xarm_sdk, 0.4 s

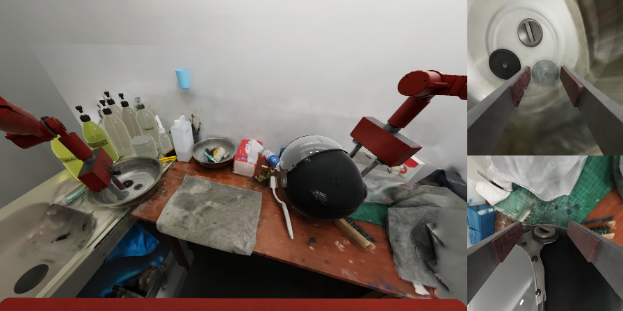R 548 -447 147, 8 14 -99, -97 -21 -11, 65. L 530 455 33, 3 -17 -98, -89 -45 5, 43. Base. Head 0 38. Camera 108 0 541, 79 0 -61, 0 -100 0
right.set_servo_cartesian([548.4, -447.2, 146.9, -173.6, 6.8, -76.8])
right.set_gripper_position(589)
left.set_servo_cartesian([530.5, 454.9, 32.6, 177.2, -9.7, -62.5])
left.set_gripper_position(386)
base.move(0.0, 0.0, 0.0)
head.move(0.0, 37.9)

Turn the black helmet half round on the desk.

right.set_servo_cartesian([548.7, -437.5, 128.2, -173.6, 7.0, -76.6])
right.set_gripper_position(541)
left.set_servo_cartesian([526.6, 437.3, 69.0, 177.2, -9.8, -62.6])
left.set_gripper_position(317)
head.move(0.0, 37.8)
